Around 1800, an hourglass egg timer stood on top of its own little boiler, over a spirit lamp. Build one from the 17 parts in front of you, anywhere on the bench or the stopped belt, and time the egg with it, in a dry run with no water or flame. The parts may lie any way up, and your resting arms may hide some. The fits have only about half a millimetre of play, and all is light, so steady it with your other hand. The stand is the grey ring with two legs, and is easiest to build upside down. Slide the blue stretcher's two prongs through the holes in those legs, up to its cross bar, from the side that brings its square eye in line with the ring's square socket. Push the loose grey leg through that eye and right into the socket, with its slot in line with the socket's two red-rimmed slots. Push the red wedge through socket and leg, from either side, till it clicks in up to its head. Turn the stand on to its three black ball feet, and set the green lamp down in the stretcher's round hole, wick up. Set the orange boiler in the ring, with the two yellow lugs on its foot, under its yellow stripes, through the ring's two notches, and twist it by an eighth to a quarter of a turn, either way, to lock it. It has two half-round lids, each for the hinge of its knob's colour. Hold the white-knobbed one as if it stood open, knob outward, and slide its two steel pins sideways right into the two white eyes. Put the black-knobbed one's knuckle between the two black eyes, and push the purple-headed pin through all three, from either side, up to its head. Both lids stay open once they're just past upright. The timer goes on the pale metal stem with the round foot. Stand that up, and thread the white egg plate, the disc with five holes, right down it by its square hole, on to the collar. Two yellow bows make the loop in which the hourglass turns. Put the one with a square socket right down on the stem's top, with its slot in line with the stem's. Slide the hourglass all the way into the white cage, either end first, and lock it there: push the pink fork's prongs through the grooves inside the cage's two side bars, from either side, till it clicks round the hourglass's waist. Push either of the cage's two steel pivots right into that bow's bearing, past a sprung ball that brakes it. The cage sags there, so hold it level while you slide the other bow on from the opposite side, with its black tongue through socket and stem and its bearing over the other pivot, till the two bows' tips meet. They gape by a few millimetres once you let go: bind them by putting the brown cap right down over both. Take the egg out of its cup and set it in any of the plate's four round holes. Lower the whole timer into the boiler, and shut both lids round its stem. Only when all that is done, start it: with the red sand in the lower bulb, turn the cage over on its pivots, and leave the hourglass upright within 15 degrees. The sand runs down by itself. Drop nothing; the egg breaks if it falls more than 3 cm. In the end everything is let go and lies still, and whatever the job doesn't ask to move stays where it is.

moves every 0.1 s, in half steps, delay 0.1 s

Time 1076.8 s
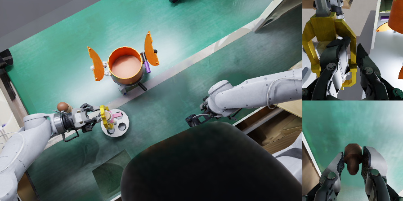C579 R559743287501600499446502584028e620631289 L461716283596510527473498596008e407649215

R408428492502504500490e444484532
R408428492502504502490e443484527
R407428489502506502490
R407430489502504502490
R404430493504504503490
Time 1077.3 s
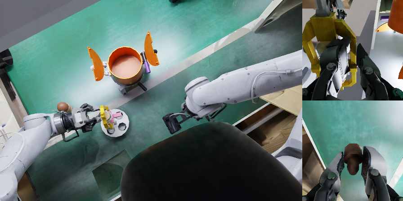C579 R537725284501600499452502588028e605625296 L461716283596510527473498596008e407649215

R406430493504506501490
R406430491502506500490
R404432491502506502490
R402434491502506502490
R405434489502506500490
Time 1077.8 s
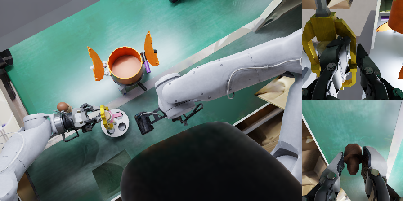C579 R515707281501600499459501591028e586618299 L461716283596510527473498596008e407649215

R403436489502506500490
R401436488502506502490
R401438486502506502490e412450470
R401438486502508500490e411446462
R402438493504508501490
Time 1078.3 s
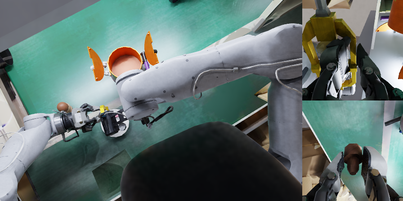C579 R491692277501600498465502594028e565610295 L461716283596510527473498596008e407649215

R403440489502508500490
R401442484502508500490
R400442482502508502490e413470438
R429468487e439470448
R464494498
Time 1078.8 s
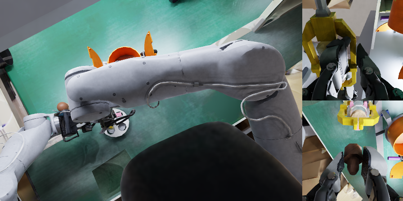C579 R468677274500600498472501596028e546604285 L461716283596510527473498596008e407649215

R486510500
R486508498
R486508498500502500490e481484477
R486508498e482482473
R491504505
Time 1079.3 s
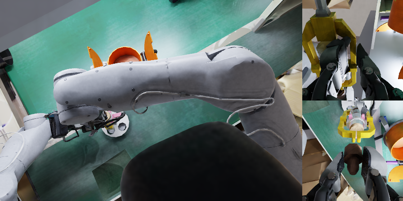C579 R463679273500600499473501596028e540602280 L461716283596510527473498596008e407649215

R495502503
hold
hold
hold
R498504500500502498490
R496506499501504496490
